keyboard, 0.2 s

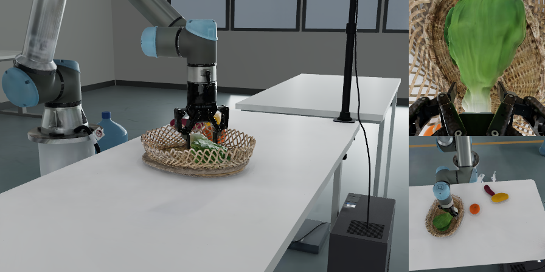R -7 326 1207, 0 100 0, -95 0 -32, 72. Camera 363, 0 24 97, 100 0 0

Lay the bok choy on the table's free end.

> a1 f1
